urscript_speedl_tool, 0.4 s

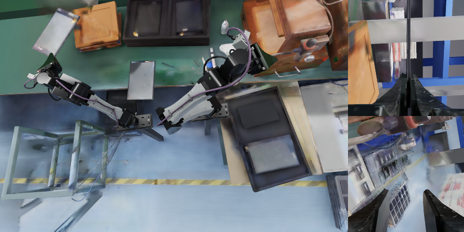R 257 742 379, 80 22 56, 41 -88 -25, 32. L -784 883 559, -47 -5 88, 5 -100 -3, 3. Camera 1281, -14 96 23, 99 14 0

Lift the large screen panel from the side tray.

speedl(in_tool([-0.082, 0.010, 0.008, -0.10, -0.29, 0.14]), a=5) # right
rq_move(162) # right
speedl(in_tool([0.115, -0.033, 0.016, 0.01, 0.16, 0.00]), a=5) # left
rq_move(255) # left
